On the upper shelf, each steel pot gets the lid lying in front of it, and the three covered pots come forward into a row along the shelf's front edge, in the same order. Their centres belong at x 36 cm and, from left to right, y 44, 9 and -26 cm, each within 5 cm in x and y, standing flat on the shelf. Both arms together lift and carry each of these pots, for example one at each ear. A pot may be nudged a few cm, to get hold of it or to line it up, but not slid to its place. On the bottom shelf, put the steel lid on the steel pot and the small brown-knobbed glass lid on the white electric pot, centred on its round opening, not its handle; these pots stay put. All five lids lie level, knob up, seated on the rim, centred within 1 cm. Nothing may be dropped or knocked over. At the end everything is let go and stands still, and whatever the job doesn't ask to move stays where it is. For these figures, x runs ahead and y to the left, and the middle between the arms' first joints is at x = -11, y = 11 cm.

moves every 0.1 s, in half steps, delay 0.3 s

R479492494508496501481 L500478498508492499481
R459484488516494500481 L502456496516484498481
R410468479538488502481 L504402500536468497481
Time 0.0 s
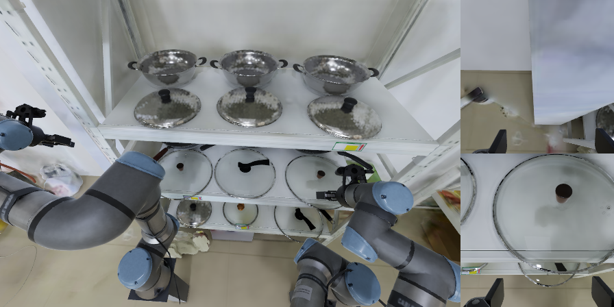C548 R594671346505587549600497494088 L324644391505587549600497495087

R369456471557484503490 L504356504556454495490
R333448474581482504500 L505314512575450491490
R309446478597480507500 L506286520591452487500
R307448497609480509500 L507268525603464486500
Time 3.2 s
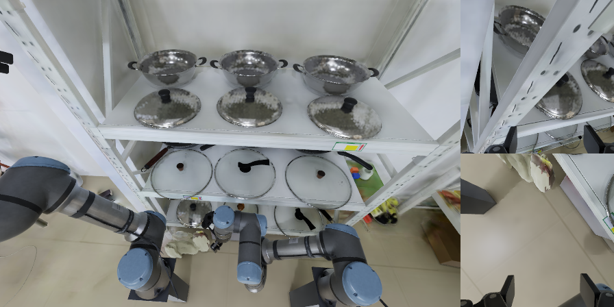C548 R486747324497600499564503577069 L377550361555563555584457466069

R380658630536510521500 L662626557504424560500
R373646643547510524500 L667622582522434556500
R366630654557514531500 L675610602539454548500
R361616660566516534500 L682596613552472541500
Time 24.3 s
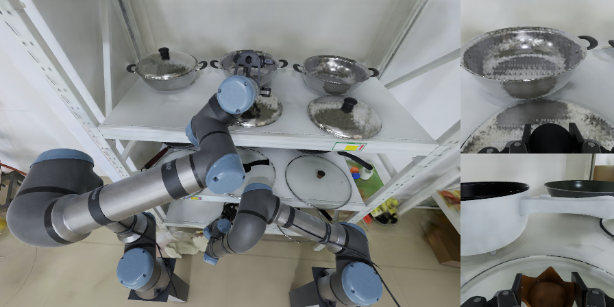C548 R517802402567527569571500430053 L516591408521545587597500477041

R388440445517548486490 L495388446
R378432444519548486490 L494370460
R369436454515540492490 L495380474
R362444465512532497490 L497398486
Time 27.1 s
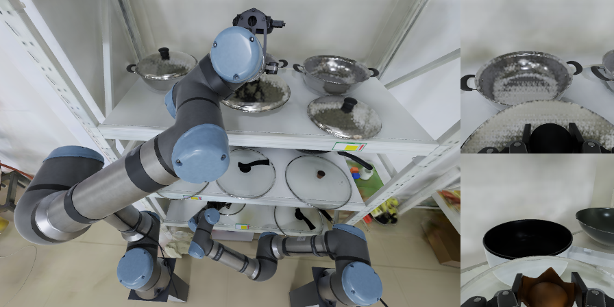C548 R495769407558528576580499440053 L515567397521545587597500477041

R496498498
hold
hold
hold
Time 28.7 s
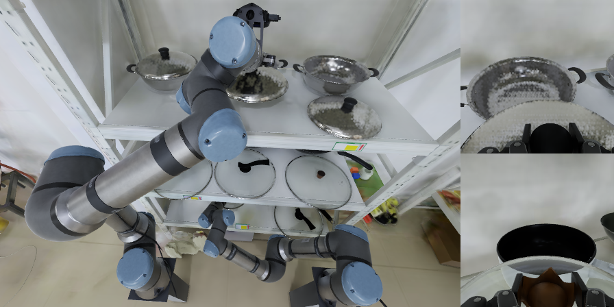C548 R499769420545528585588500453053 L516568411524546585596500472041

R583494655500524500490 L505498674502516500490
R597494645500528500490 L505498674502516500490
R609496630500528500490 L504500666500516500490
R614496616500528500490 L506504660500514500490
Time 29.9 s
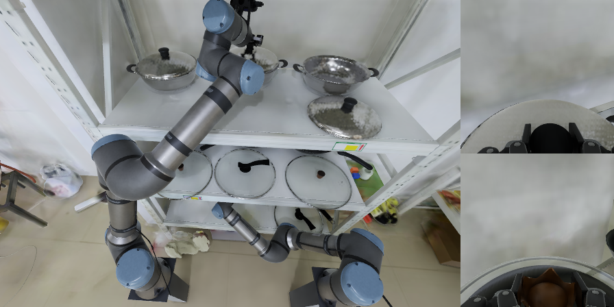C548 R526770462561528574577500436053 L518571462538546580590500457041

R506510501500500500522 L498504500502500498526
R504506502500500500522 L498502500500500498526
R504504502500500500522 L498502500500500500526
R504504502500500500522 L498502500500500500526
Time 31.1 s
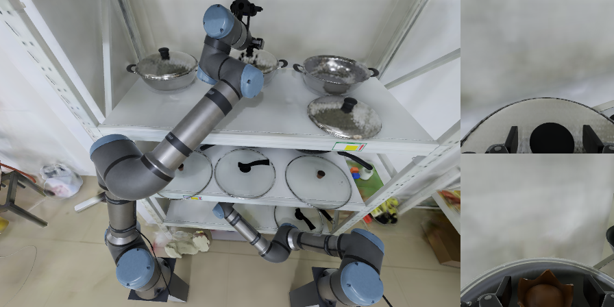C548 R527773463562528574577500436075 L519573463538545581590500457067

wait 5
R474498484500496500500 L495502486
R453496468500492498500 L488500475
R395490436497482494500 L472498442
R348486408495474488500 L459496414
R310498382492470485500 L444492383
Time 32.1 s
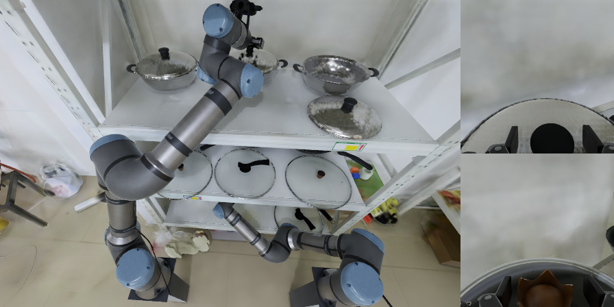C548 R527773463562528574577500436075 L518573463538545581590500457067

R286508364490470483500 L434492362
R318548349488484479500 L427492348
R360590337484500475500 L424492341
R402594323478524458500 L425492345
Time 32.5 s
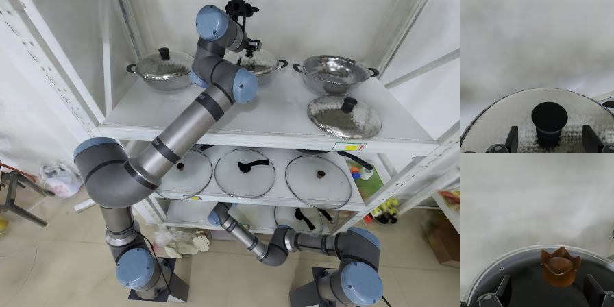C548 R511772454556527579582496443075 L514572453538545580590500457067

R431582310472542442500 L427494348
R461536287473560430500 L440496375
R483490267477572424500 L452498400
R514448274488572419500 L468500435
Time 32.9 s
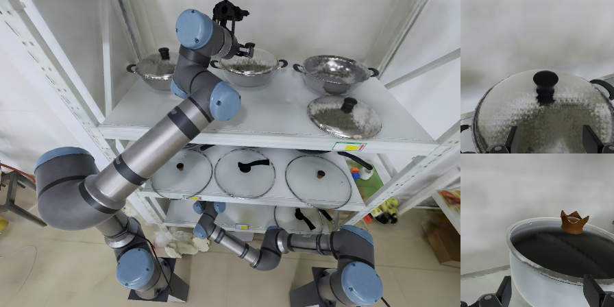C548 R492781435557527578582483446075 L505571435538545581590500457067

R535420286500566416500 L480500462
R543412327507550423500 L490502481
R543416363511536431500 L495502490
R542422395512522439500 L498502496
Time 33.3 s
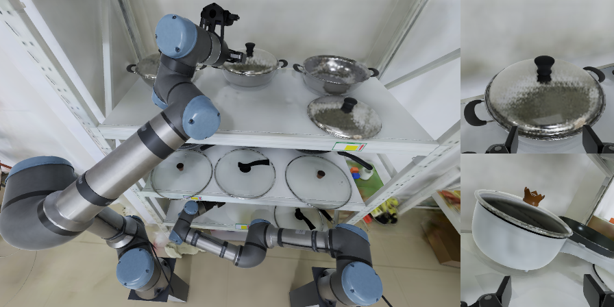C548 R488785410581514557556455430075 L499570422538545581590500457067

R538428416513516445500
R545424421513510445500
R551418423514508442500
R569392405518508436500
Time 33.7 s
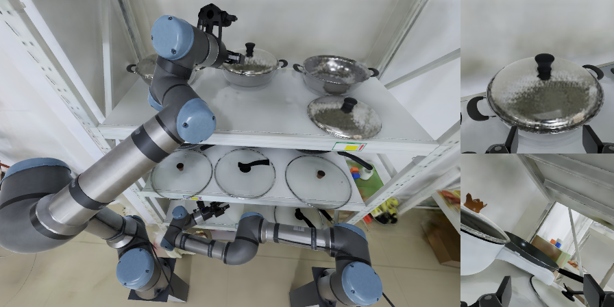C548 R493775392590486542528445421075 L498570420538545581590500457067

R587368387521506432500
R613348364520508442500
R636336348521510452500
R653326340518512474500
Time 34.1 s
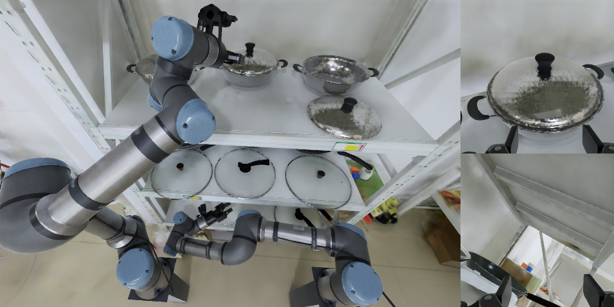C548 R500766382585463537512445418075 L498570420538545581590500457067

R665320339515514492500
R664310345509512513500
R663300356503510530500
R648284373494502543500
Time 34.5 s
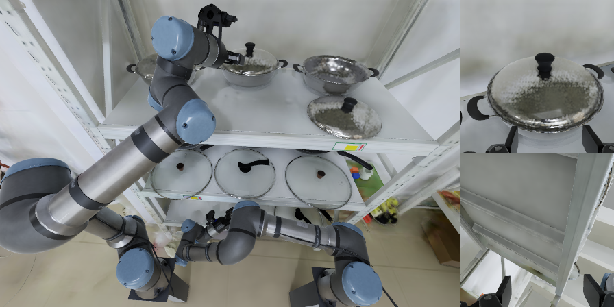C548 R513747365577443530498451413075 L498570420538545581590500457067

R638272390489496553500
R622258414482484562500
R612250433478476566500
R604244454475464571495
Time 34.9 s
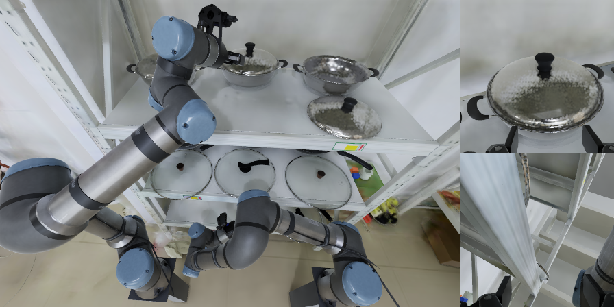C548 R532723348583450526499453412075 L498570420538545581590500457067

R600242470473456573495
R597240489471446575495
R597240501472442579490
R598240515472438581500
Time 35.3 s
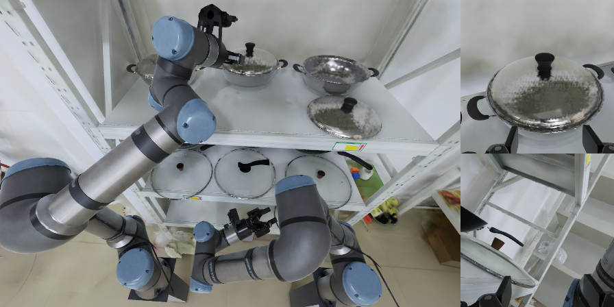C548 R544692339590476536520448417075 L498570420538545581590500457067

R599240523474438583500
R600240532474440585500
R600238538476444585504
R606242554476450585505
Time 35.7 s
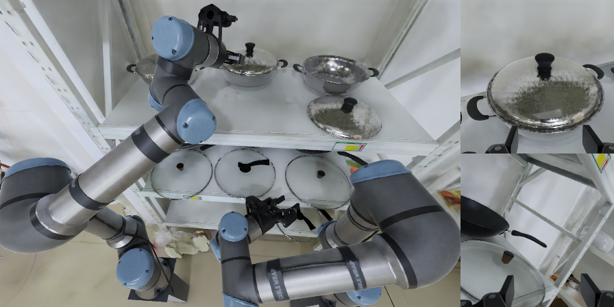C548 R555660338581510557554452431068 L498570420538545581590500457067

R611246568478454583505
R617256591483458574505
R620264613490460567500
R618280635507466548500
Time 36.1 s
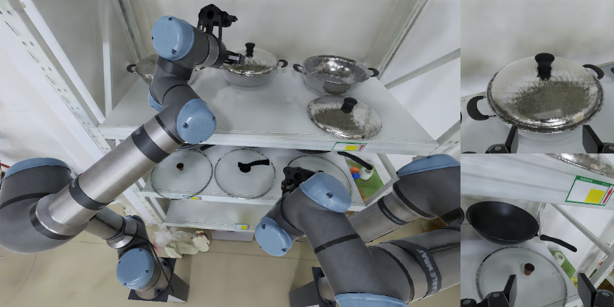C548 R566629342557541571582470452067 L498570420538545581590500457067

R615292654521472532500
R600328641531482513500
R586360624534490501500
R562404584528496495500
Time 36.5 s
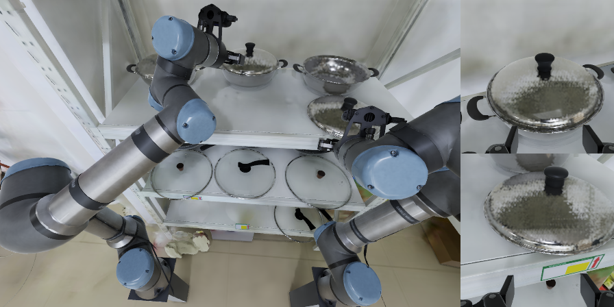C548 R579601355530558576594493468069 L498570420538545581590500457067

R541440552518500494500
R523466528510500497500
R511484513
R505492506
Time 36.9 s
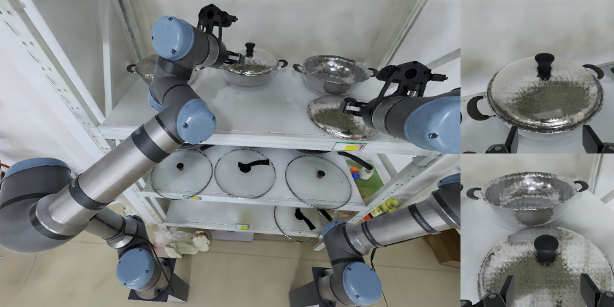C548 R589583370523549584596500473069 L498570420538545581590500457067

R502496504
hold
hold
hold
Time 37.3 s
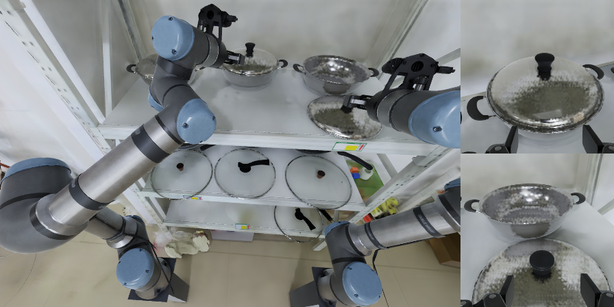C548 R591580373524546586596500473069 L498570420538545581590500457067

hold
hold
R501510508
R504520516
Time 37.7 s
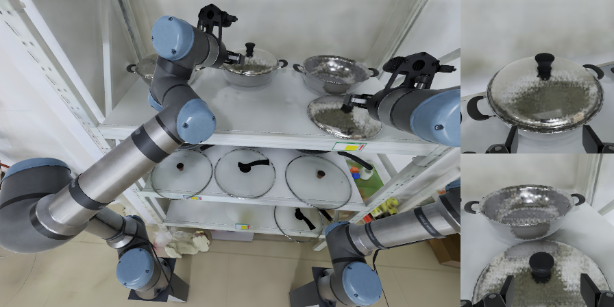C548 R591580373524546586596500473069 L498570420538545581590500457067

R510542539
R514562559
R522570580
R527572596
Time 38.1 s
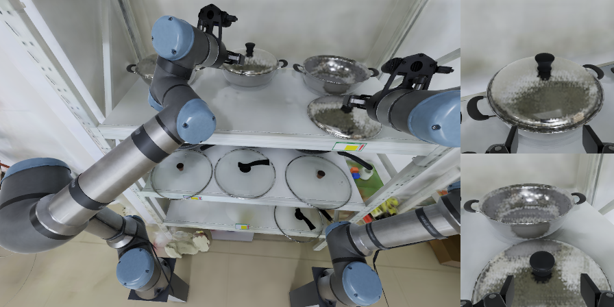C548 R591581374524546586596500473069 L498570420538545581590500457067

R532556597
R534542597
R530528583
R525516568
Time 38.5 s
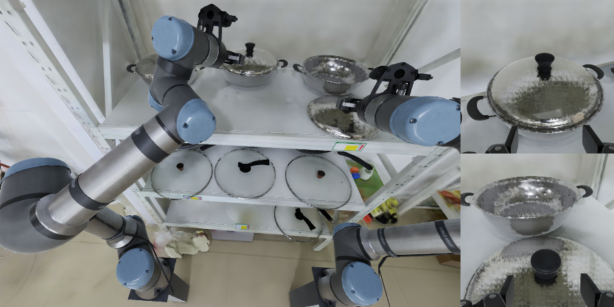C548 R592588382524546585596500473069 L498570420538545581590500457067

R517510547502500500460
R509504527502500500460
R506504516502500500460
R501502508
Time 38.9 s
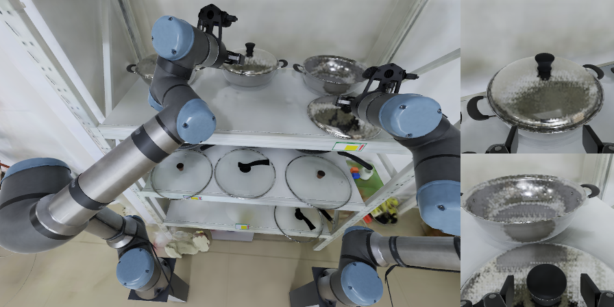C548 R596592392524546586596500473069 L498570420538545581590500457067

R500502504500500500460
R500502502500500498460
R498502500500500498460
R498502500500500498460
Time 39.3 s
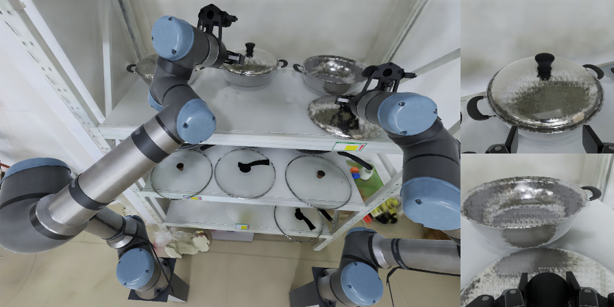C548 R597593394524545586596500473043 L498570420538545581590500457067

hold
hold
hold
hold
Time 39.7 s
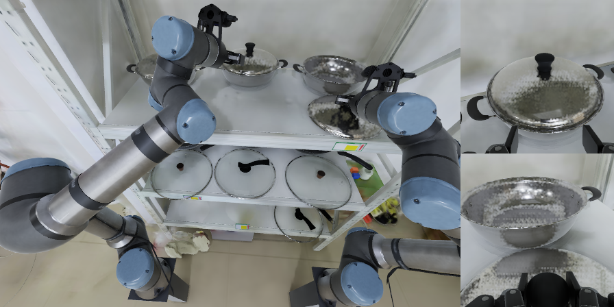C548 R597593394524545586596500473043 L498570420538545581590500457067

R497498492
R496494484
R495482464
R493472444
R494442436
R495414430
R497388444
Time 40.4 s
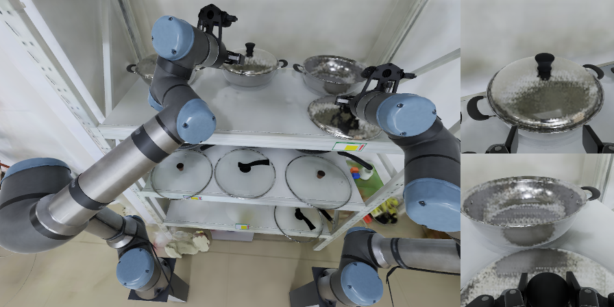C548 R596593393524545586596499473043 L498570420538545581590500457067

R500370458
R499380474
R500396484
R501428492
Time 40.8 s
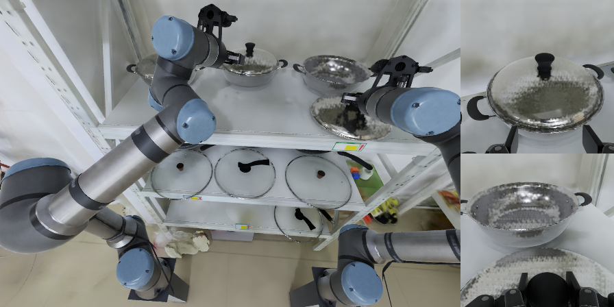C548 R595584385524546586596499473043 L498570420538545581590500457067

R502454496
R502474498
R502486498
R500492498
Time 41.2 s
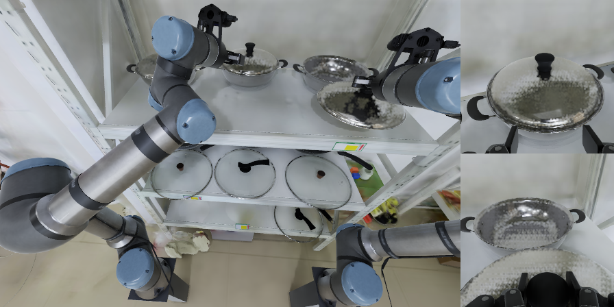C548 R595572383524545586596499473043 L498570420538545581590500457067

R500494498
R500496500
hold
hold
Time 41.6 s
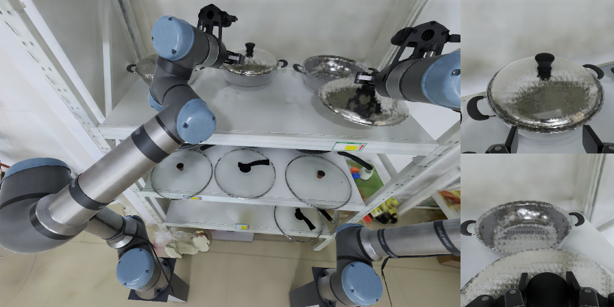C548 R595570383524545586596499473043 L498570420538545581590500457067

hold
hold
hold
hold
